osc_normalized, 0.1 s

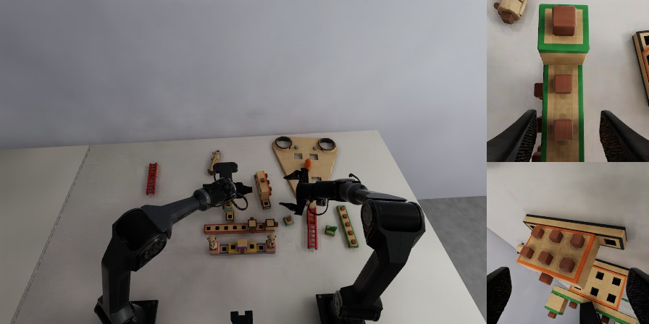R 383 -186 91, 44 64 -63, -89 24 -38, 91. L 390 21 100, 53 -1 -85, 0 -100 1, 50. Camera -96 -35 887, 62 0 -79, -3 -100 -3

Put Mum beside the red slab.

[0.000, 0.000, 0.000, 0.000, 0.000, 0.000, -0.82, -0.011, -0.005, 0.085, 0.000, 0.000, 0.000, 0.02]
